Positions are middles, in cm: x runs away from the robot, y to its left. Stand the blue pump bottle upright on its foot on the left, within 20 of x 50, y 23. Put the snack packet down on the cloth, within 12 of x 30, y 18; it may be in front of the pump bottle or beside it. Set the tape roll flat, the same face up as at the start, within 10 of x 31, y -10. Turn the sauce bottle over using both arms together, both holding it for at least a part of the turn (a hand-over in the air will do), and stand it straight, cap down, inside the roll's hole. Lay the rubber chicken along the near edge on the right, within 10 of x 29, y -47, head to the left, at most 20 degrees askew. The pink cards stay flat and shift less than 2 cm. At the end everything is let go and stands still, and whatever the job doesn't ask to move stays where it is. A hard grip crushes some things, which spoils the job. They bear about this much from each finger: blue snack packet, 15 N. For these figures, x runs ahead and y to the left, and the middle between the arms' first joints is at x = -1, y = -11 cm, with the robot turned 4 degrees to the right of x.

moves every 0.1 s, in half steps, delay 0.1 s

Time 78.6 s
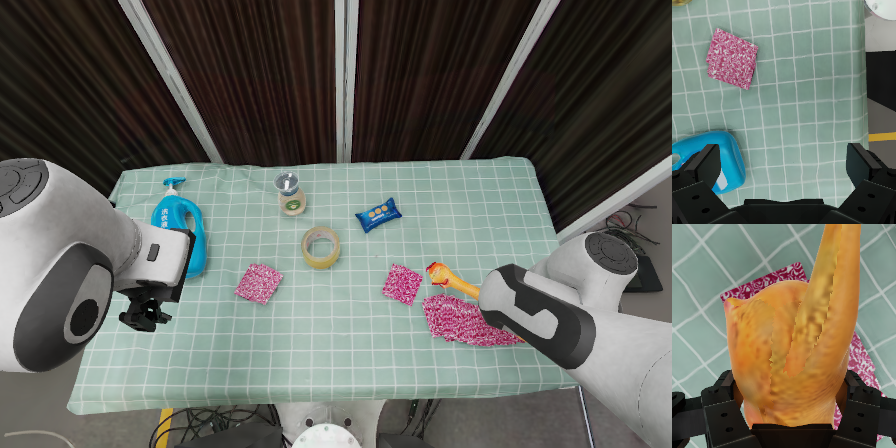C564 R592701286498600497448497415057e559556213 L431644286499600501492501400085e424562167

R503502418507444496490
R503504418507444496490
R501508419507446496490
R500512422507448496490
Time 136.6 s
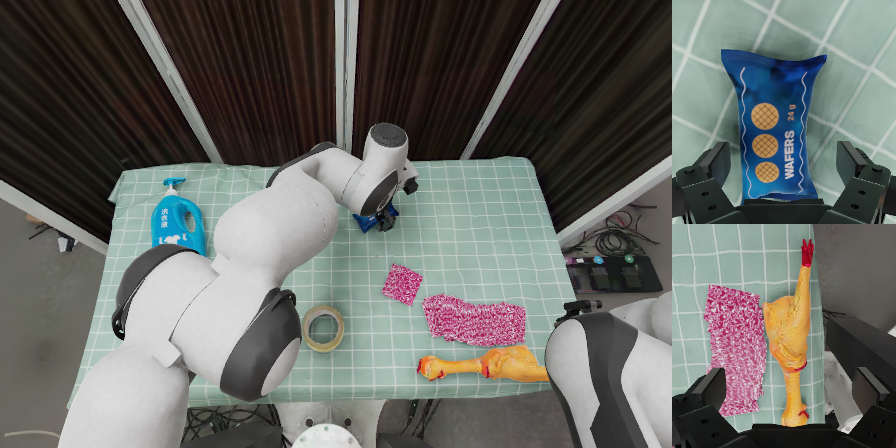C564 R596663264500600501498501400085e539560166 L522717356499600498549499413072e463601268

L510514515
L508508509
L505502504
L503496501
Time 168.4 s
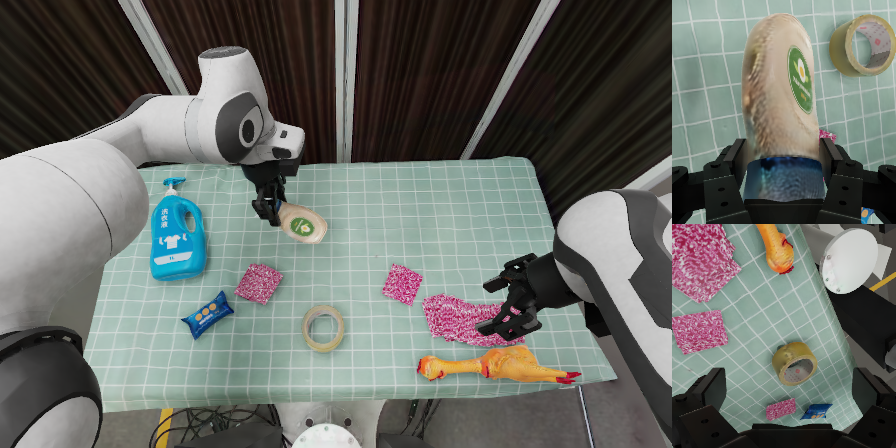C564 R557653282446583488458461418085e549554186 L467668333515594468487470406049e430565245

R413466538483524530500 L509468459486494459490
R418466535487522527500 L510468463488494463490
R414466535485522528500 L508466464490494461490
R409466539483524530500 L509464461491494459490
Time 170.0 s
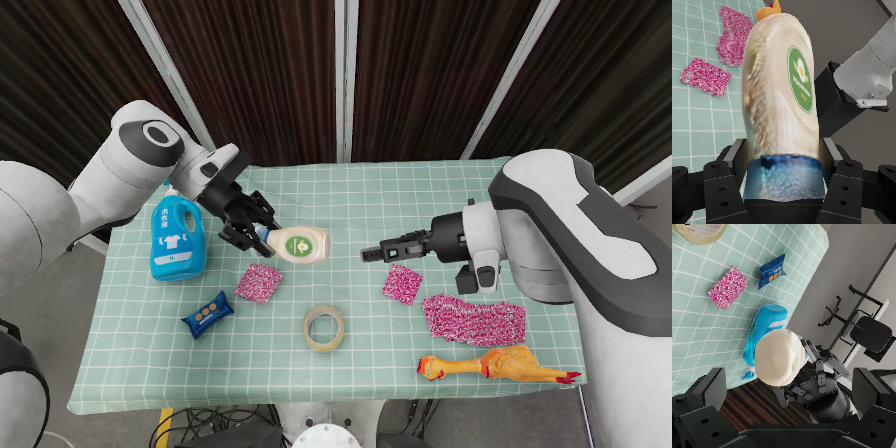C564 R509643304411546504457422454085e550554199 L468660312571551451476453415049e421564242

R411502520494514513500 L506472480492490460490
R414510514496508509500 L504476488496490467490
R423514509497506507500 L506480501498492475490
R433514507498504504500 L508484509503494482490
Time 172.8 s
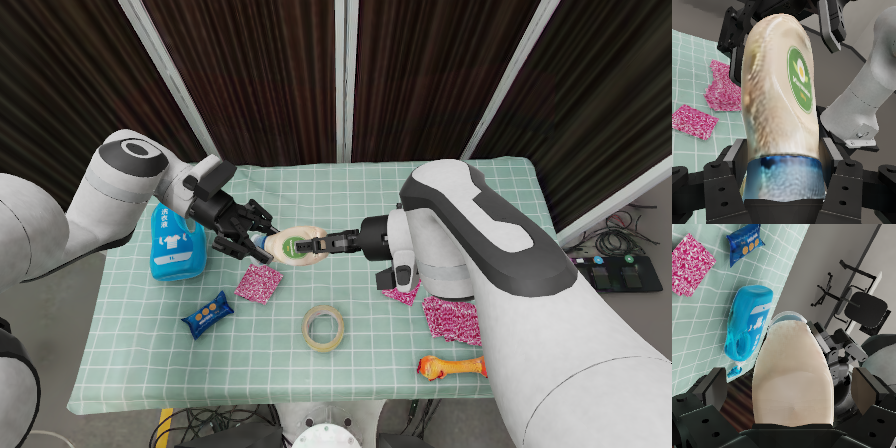C564 R484650308409541508459418459069e547555206 L469657309581535454472455416049e418564243

R502500499500500500460
R502500499500500500460
R502500499500500500460
R504502500499502498462
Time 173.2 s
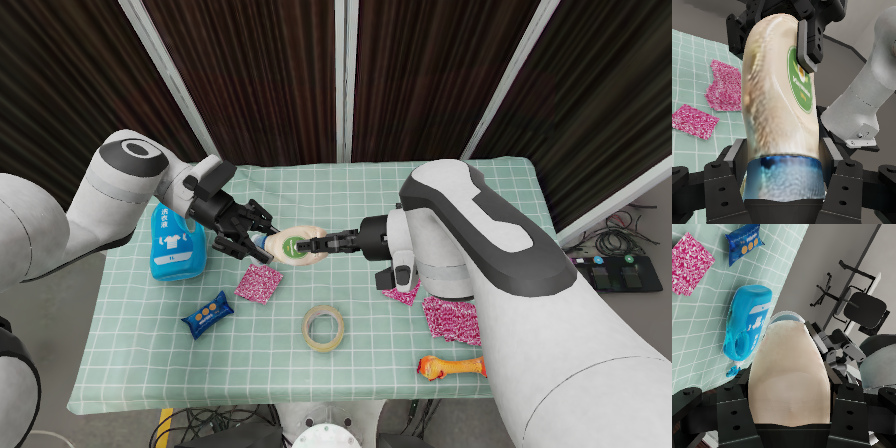C564 R484649308409541508460418459038e547555206 L469657310582535454472454416049e418564243

R503502498499502498462
R503502498499502498462
R503502498
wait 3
R502500499500502496490 L501498497498500497490
R502500499499502491490 L502500499497500492490
R502498499498502485490 L502502499499500487490
R502496499497500481490 L503502498497500481490
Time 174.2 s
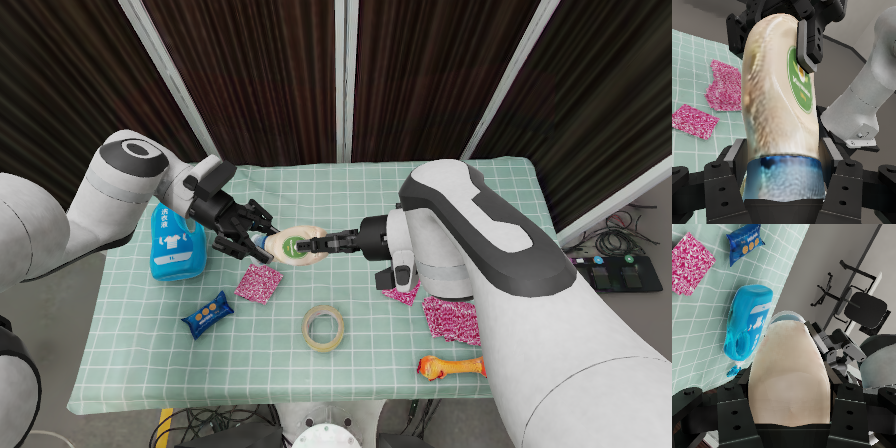C564 R484650309410542508459419459038e547554206 L469658310582534454472454416049e418565244

R501492497497500476490 L505502497497500476490
R499490498497500473490 L503500498497500473490
R498490501499500479490 L500498500501500478536
R498492501499498484490 L498494501502498485536
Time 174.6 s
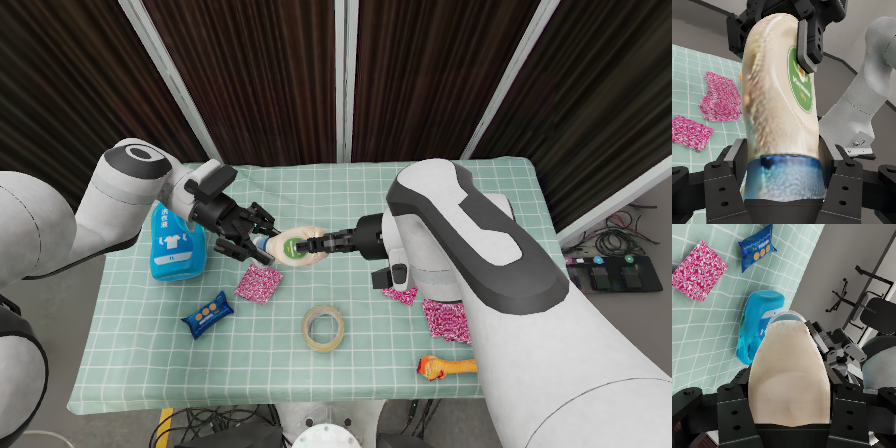C564 R484649308414550508451422460038e547554203 L470659309584526452467455417049e417566247

R501494502499498491490 L497494502501498490536
R500492500498496494490 L496496505503498493528
R498488497 L486500511504496495517
R495486496 L477502517504496495506
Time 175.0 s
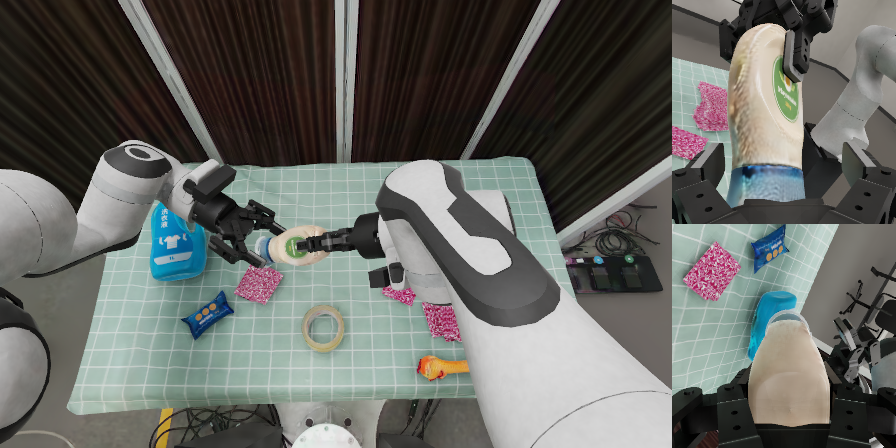C564 R485651309416554509447425461038e546554202 L470657309584523451465456418084e416567248

R494486494498496497490 L457492525502496496500
R492486491498496494490 L441486535
R495494482498496482490 L428474540
R497500473497498473490 L423468544
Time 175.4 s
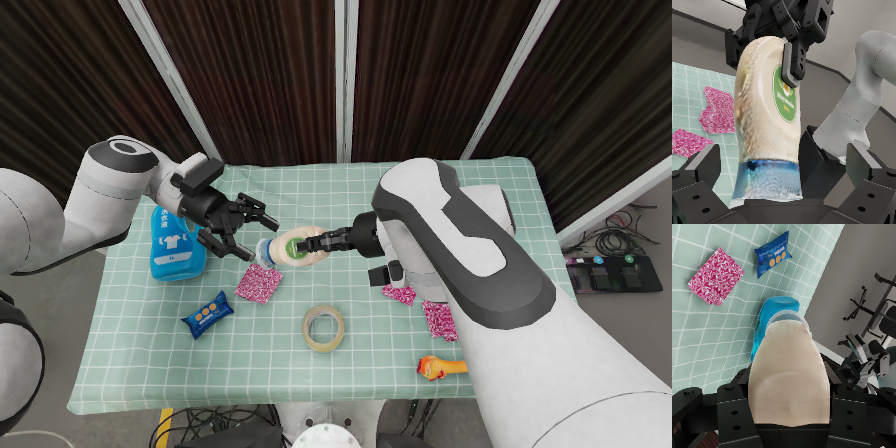C564 R485651308418557507445426461038e546554202 L464653313586522454466458416085e414568248

R498498475499500477490 L440480533
R499502468500500469490 L447476529
R505510459500500462490 L452470525
R510522451499500453490 L461472520496504505500
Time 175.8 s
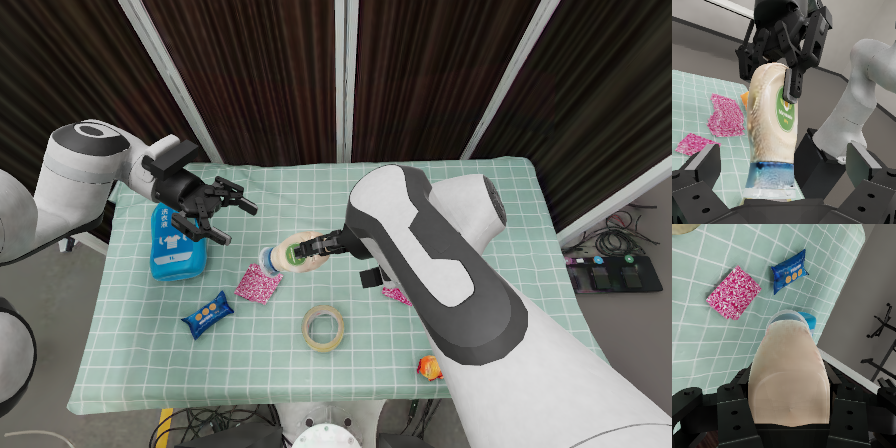C564 R485652305428570505434435461038e545554198 L455646318586521454465459416085e412568248

R510526444500502451490 L466478517497502507500
R511536439497502447490 L477494512499502506500
R513544435499502446490 L485506507
R516552435499500446490 L491514501496502505500
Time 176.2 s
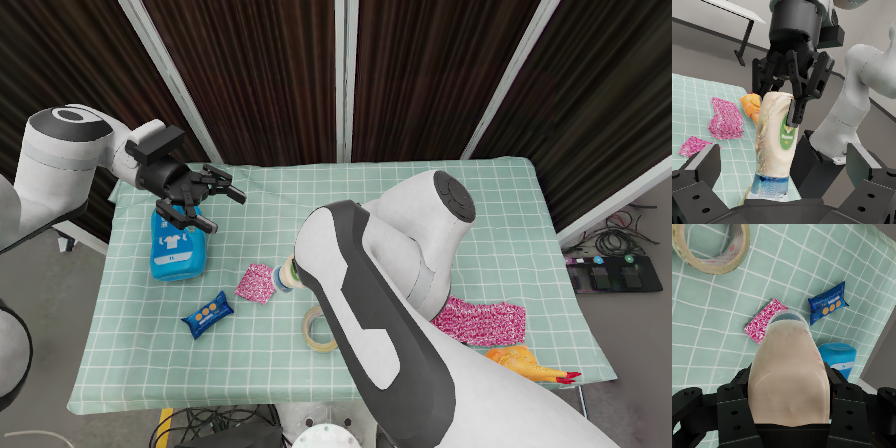C564 R485657298450587503419454463038e542554192 L452641320586522454465460415085e411569248

R518556439499500446490 L493516500496502505500
R521562444499500449490 L493518500496502505500
R523560450499502453490 L494514502
R525552461500502462490 L497510502
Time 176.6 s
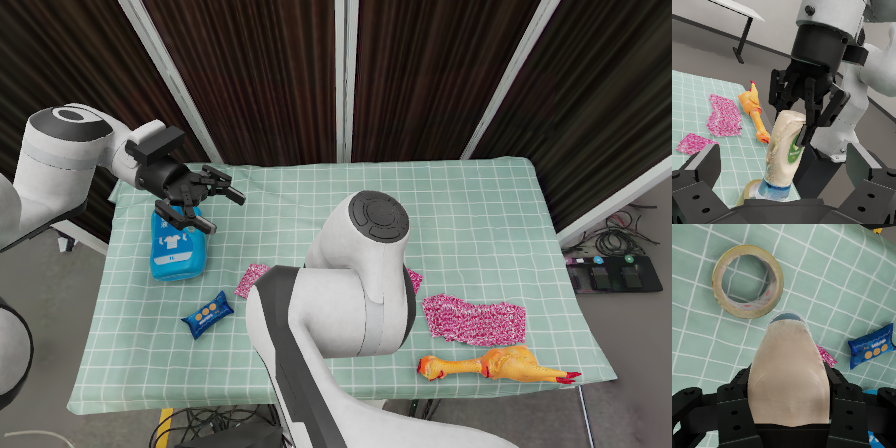C564 R485666289475597501410477463038e540555189 L451642319585522453465458416085e410569249

R524546471500500469490 L498504504
R524540478501500476490
R521534484501500478490
R518532487501500483490
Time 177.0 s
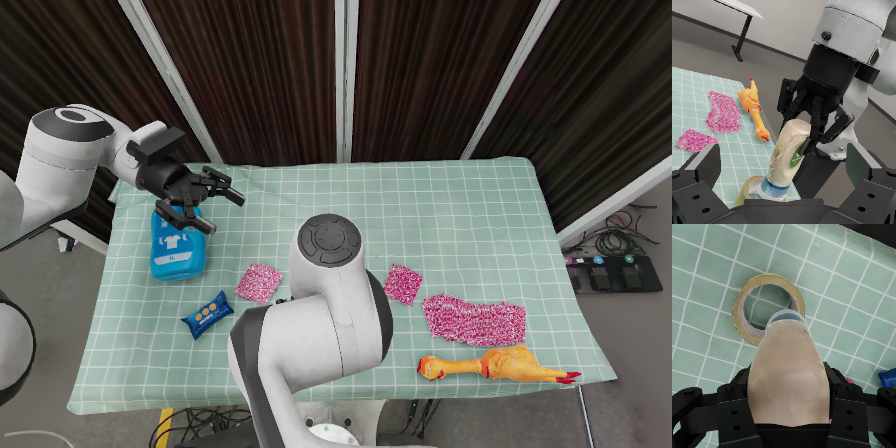C564 R487671285489599501408490463038e538555188 L451643320585523453465457417085e410570250

R514530489499500487490
R511526491498500489490
R510526494498500489490
R510528494498500489490
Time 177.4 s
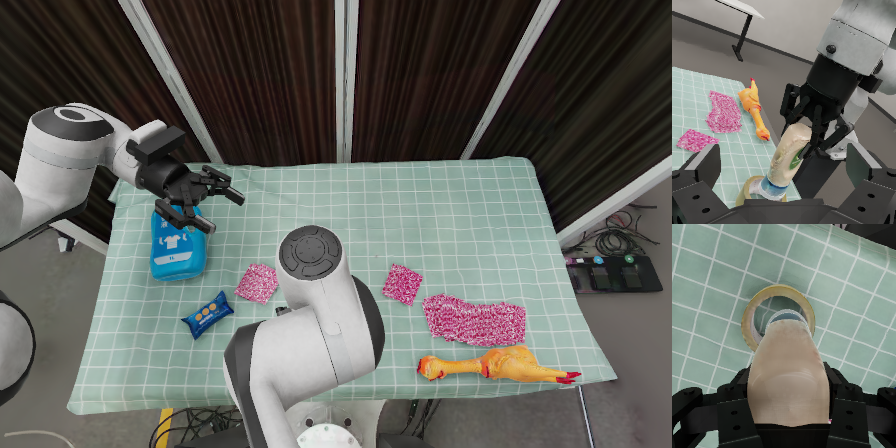C564 R488673283496600501407496464038e536555188 L451643320585523453465457417085e410570250

R509530492498498489490
R506528494497498492490
R505524497
R504518500
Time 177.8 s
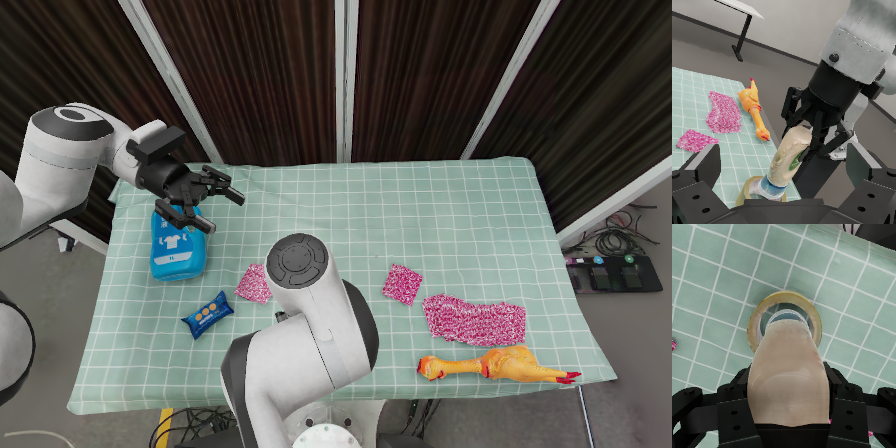C564 R488675281500600501407501463038e536555188 L451643320585523453465457417085e410570250

R505516504
R505516504
R505516504
R504514502
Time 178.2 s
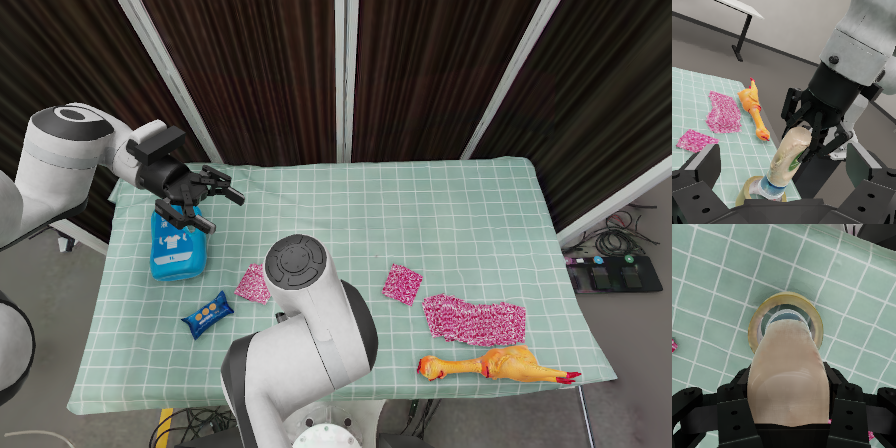C564 R489676282501600501407501463038e536555189 L451643320585523453465457417085e410570250

R501512502
R500506500
hold
hold
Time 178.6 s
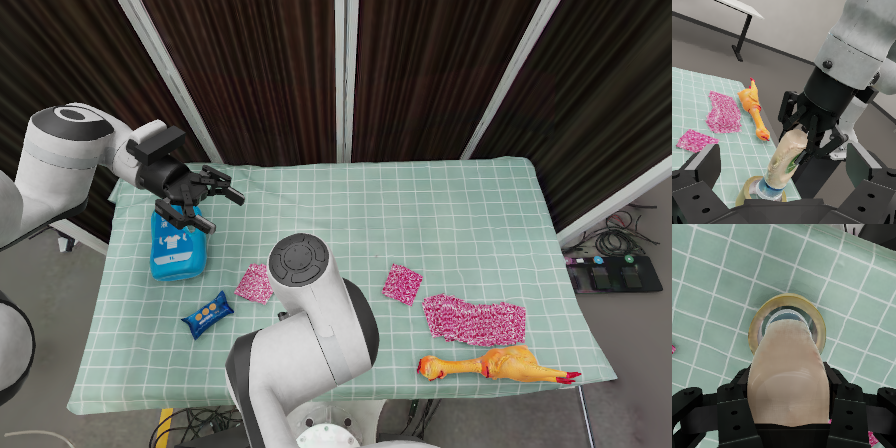C564 R489678282500600500407500463038e536555191 L451643320585523453465457417085e410570250

R498496501
R500496500
R500496500
R500496500
R500496500
R500496500
R500496500
R500496500
R500496500
R500496500
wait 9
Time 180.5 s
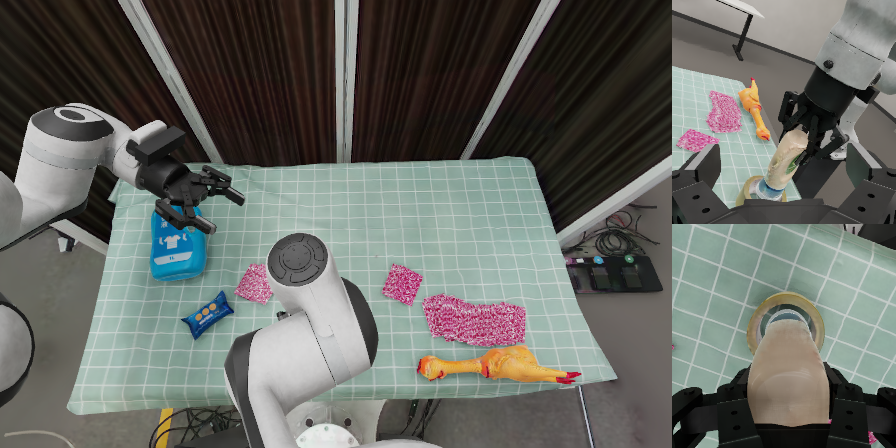C564 R488677282500600501407500463038e536555191 L451643320585523453465457416085e410569249

R503504498
R503510498
R502518499
R502524499
R502528499
R501532502
R499536503
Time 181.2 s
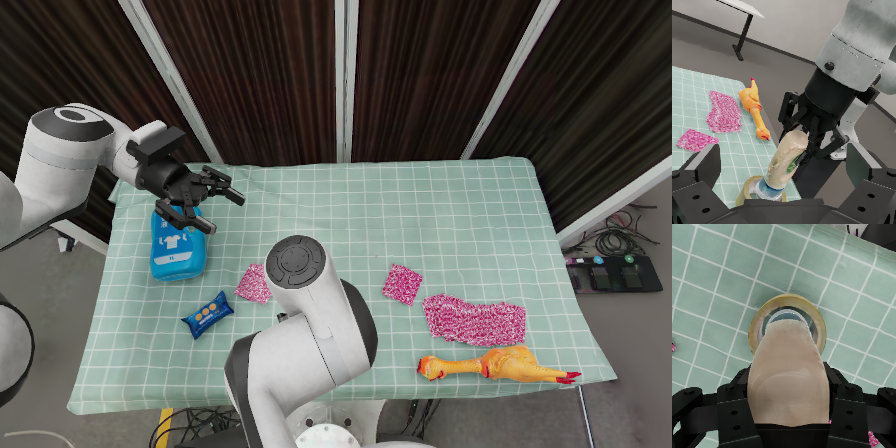C564 R489678281502600501408502462038e536555191 L451643320585523453465457416085e410569249

R496538505
R494542506
R493544507498504504490
R492544505496504505490
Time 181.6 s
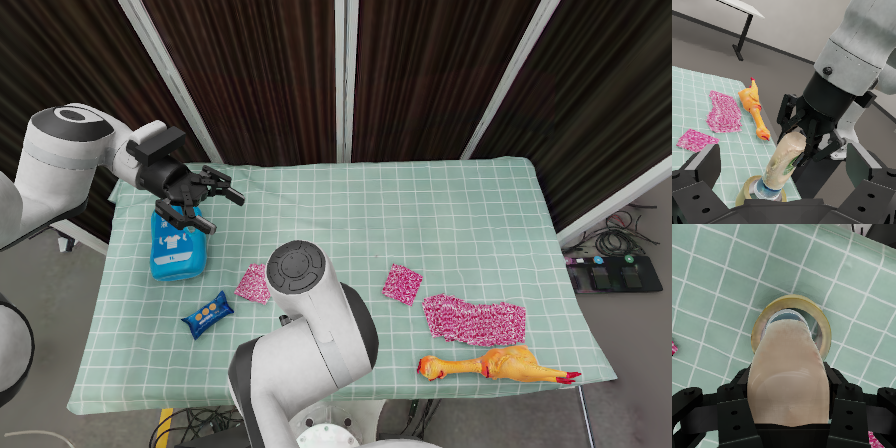C564 R490680282503600502408503462038e536555192 L451643320585523453466457416085e410569249

R492544505496504505490
R492548503496502505490
R492554503496502505490
R493560500494502506490
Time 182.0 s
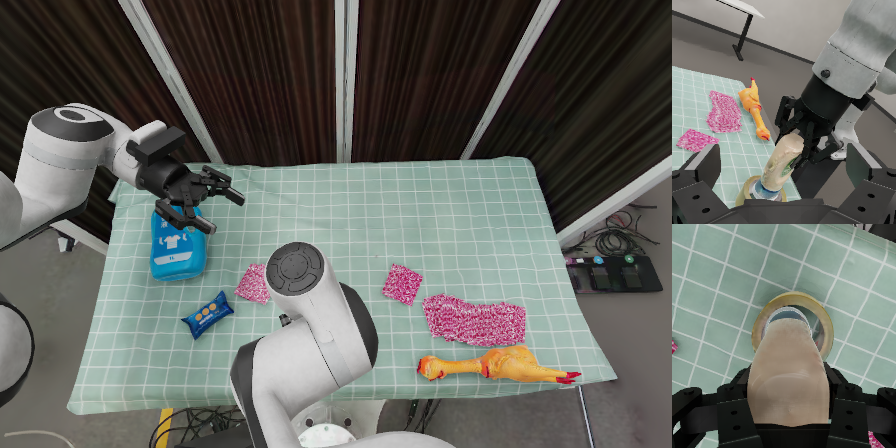C564 R489681283503600503408504462038e536555194 L451643320585523453466457416085e410569249

R494564499493504507490
R495560496492504505490
R493552500494504506490
R489544502496504505490
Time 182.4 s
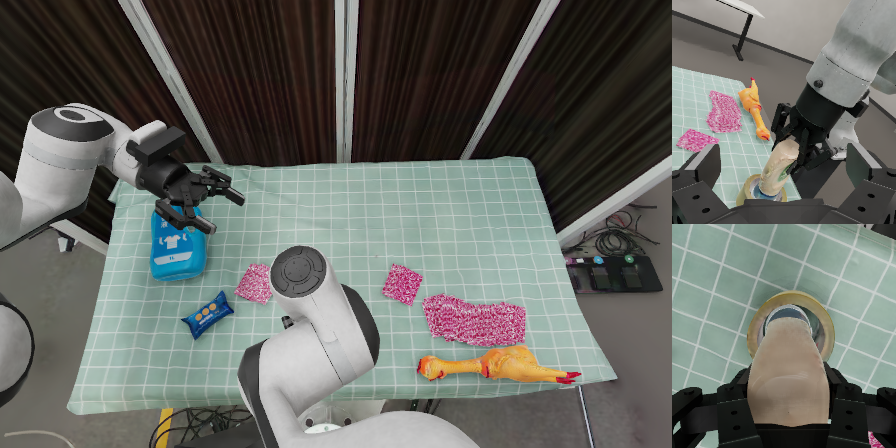C564 R490686282503600501408503462038e536555198 L451643320585523453466457416085e410569249

R489542502496502505490
R489542502497502507490
R489542502497504507490
R489542502499504506490
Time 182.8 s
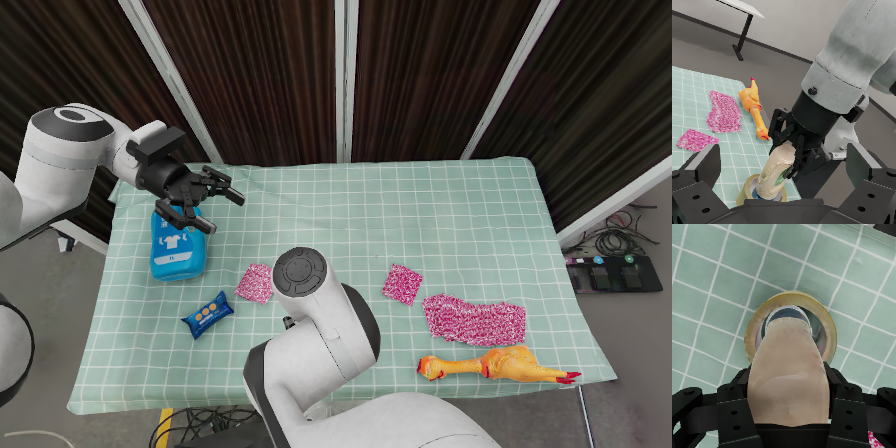C564 R490689283502600501408503462038e537555202 L451643320585523453466457416085e410569249

R489536502498504504490
R488530500496502505490
R487526499497502507490
R488522500497502507490
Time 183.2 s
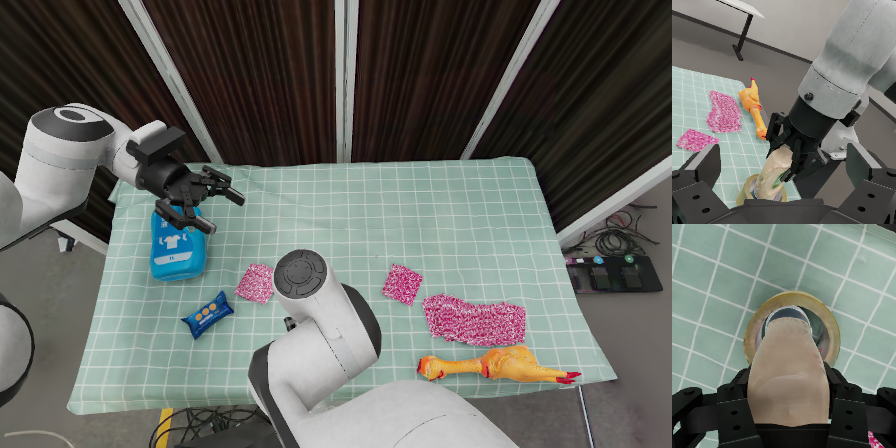C564 R490691283503600501408503462038e537555204 L451643320585523453466457416085e410569249

R488520500497502507490
R488522500497502507490
R490520499497502507490
R493516500
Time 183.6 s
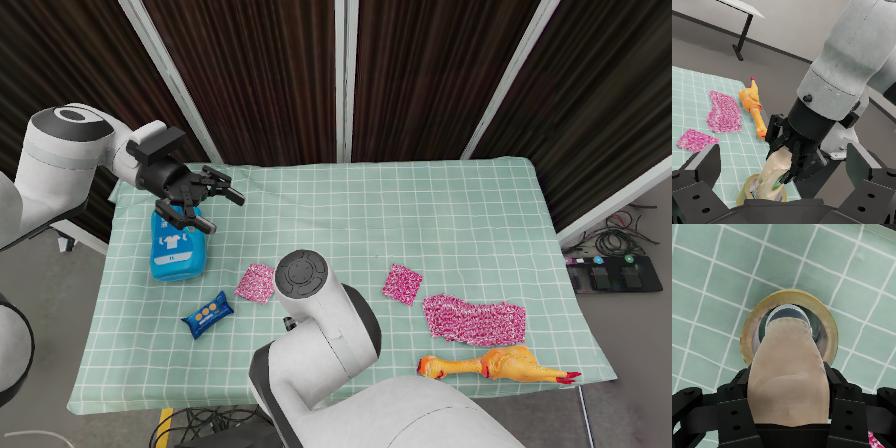C564 R489692283501600501407501462038e537555206 L451643320585523453466457416085e410569249

R496510498
R498508497
R498508497
R498508497
R498506497498502501540 L494500502503502501479
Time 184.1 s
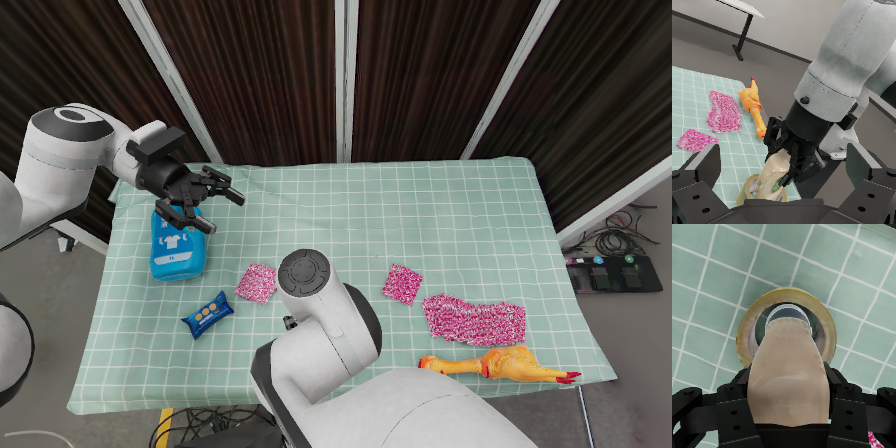C564 R489692283501600501407501463038e538556207 L451643320585523453466457416085e410569249

R498506497498502501540 L488498503506506501479
R498504497498502501540 L473496510514514503481
R498502497498500501540 L459494514520522506495
R501490497500500500528 L441488523528530506500
